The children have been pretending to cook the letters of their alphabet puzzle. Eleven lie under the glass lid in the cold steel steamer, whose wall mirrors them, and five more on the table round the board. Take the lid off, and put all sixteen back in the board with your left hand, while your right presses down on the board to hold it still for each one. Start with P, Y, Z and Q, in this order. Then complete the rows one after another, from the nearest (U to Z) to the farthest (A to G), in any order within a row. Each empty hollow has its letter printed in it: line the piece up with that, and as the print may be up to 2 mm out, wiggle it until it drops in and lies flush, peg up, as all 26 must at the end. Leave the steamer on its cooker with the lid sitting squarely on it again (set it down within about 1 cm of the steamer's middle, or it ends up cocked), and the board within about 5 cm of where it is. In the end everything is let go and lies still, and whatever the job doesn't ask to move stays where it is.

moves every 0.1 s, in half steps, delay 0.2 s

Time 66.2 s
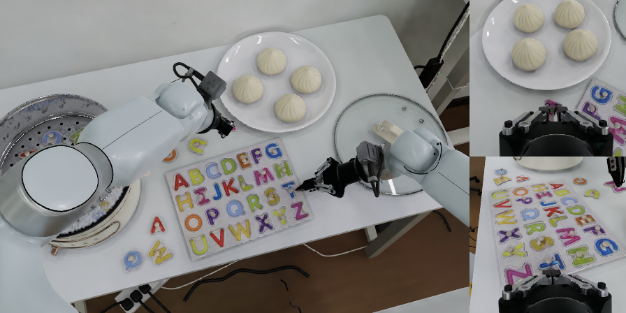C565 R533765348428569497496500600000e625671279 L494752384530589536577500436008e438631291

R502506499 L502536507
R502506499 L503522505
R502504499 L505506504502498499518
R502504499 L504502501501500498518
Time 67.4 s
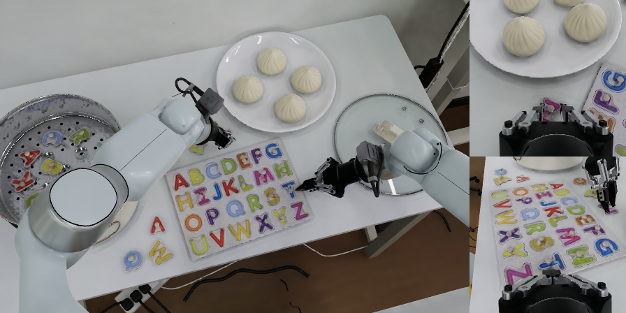C565 R533765348428569497496500600000e625671279 L493765384531589535574500433025e440646290

R502506499 L500476492510460494500
R502506499 L511494474509450490500
R502504499 L518498472511446489500e469518483
R502504499 L517504469511448491500e488522491
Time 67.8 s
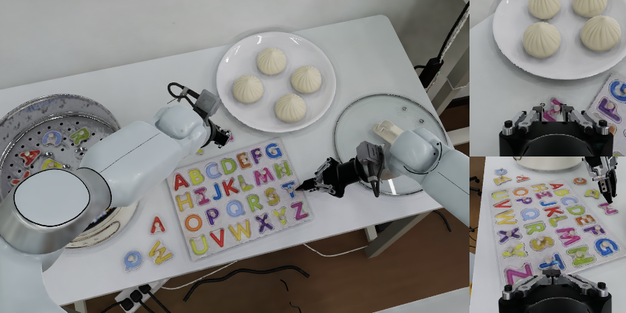C565 R533765348428569497496500600000e625671279 L490760385525587543584503446025e433643288

R502506499 L512504472512452495500
R502506499 L508502477507466498500
R502504499 L513504477503478497500
R502504499 L508498492502490499500
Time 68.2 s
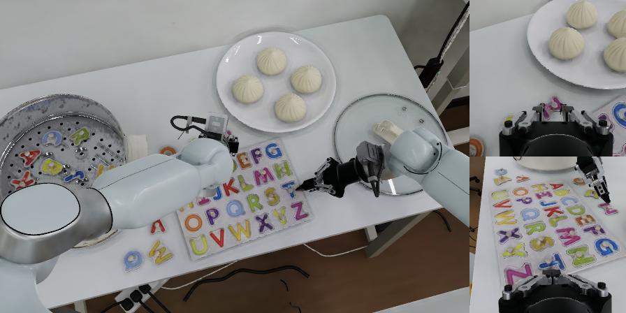C565 R533765348428569497496500600000e625671279 L490760381508580559599501485025e430648286

R502506499 L508502494e509490507
R502506499 L505500497e509486507
R502504499 L501496502
R502504499 L501496502
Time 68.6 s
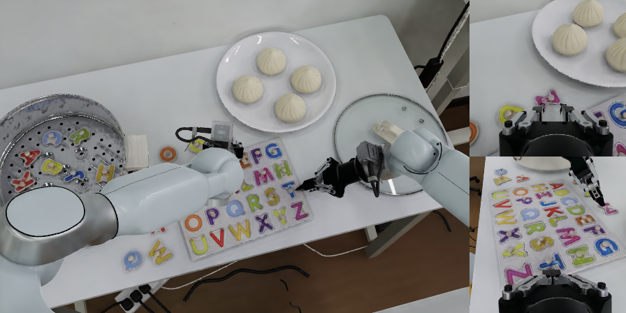C565 R533765348428569497496500600000e625671279 L492761379505580560600500492025e431650285

R502506499
R502506499
R502504499
R502504499
R502506499
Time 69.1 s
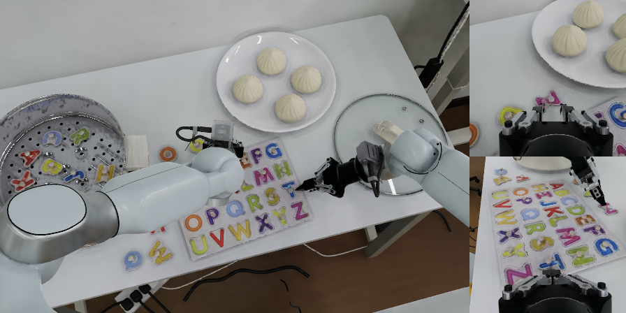C565 R533765348428569497496500600000e625671279 L492760379504579561600501492025e431649286

R502506499
R502504499
R503504497
R502506499 L500504508
R502506499 L500506515
R503504497 L499512520
R502504499 L499518520
R502504499 L497518518e525500509
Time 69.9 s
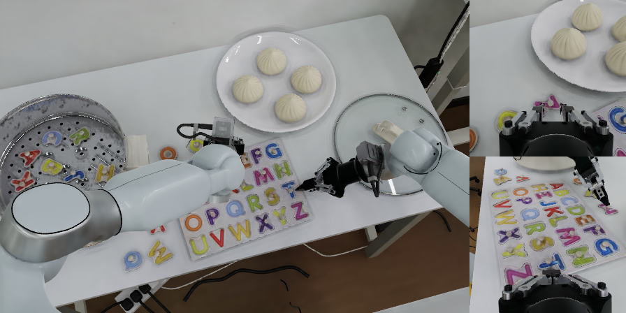C565 R533765348428570497496500600000e625671279 L492760381505579561600501491025e433649286

R502504499 L496518514e523498508
R502504499 L495512511
R502504499 L493510509
R502504499 L495512503
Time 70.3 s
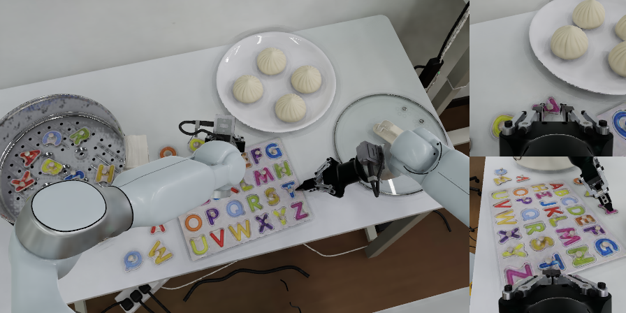C565 R533765348428570497496500600000e625671279 L492763384505579561600501491025e437650288

R502504499 L498512499
R502504499 L500508500500500500475
R502504499 L501506498500500500475
R502504499 L499504498500500500485e503494503
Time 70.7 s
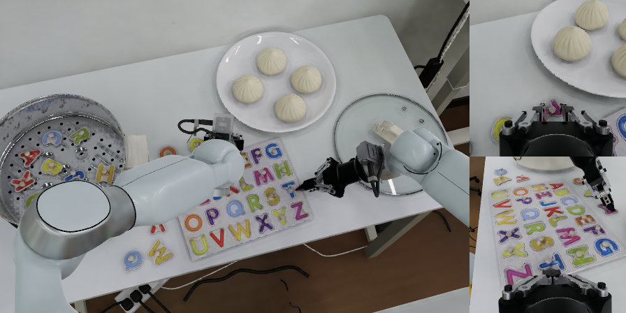C565 R533765348428570497496500600000e625671279 L492764385504579561600501492020e438650288

R502504499 L499504498500500500493e503494503
R502504499 L499504498500500500493
R502504499 L499504498500500500493
R502504499 L499488498
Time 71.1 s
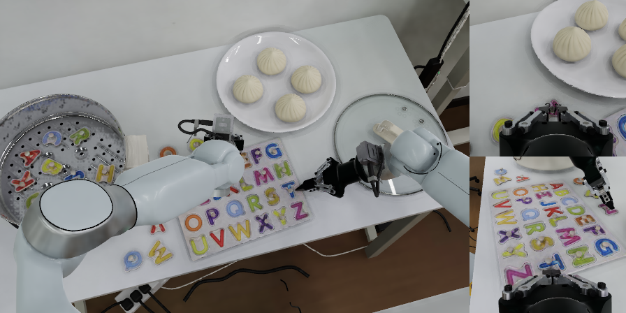C565 R533765348428570497496500600000e625671279 L492764386505579561600501492008e438650288

R502504499 L499474498
R502504499 L515448483498518499493
R502504499 L533428470499536498493
R502504499 L549448449501552498493
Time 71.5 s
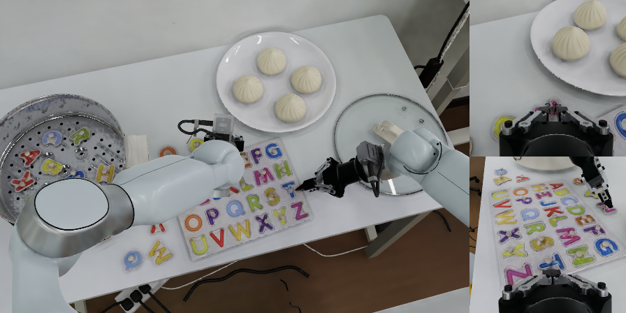C565 R533765348428570497496500600000e625671279 L493762384506580560599500489008e436647288

R502504499 L563480430498560499493
R502504499 L561500419496562501493
R502504499 L554496432496562499493
R502504499 L546496440498562501493
